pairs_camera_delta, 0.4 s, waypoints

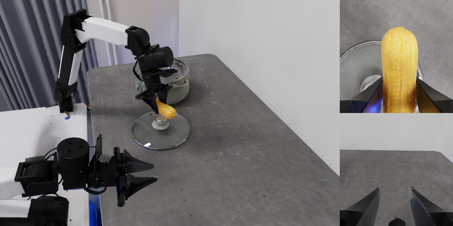R -44 144 616, 95 4 30, 22 59 -78, 35. L -34 -16 901, 25 90 36, -64 44 -63, 35. Camera 692, 0 -79 -61

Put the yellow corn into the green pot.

R: position x=+0 y=+0 z=+0 rotation rx=+0.0 ry=+0.0 rz=+0.1 grip=+1 | L: position x=+1 y=-121 z=+100 rotation rx=+1.9 ry=-23.1 rz=-13.5 grip=-35
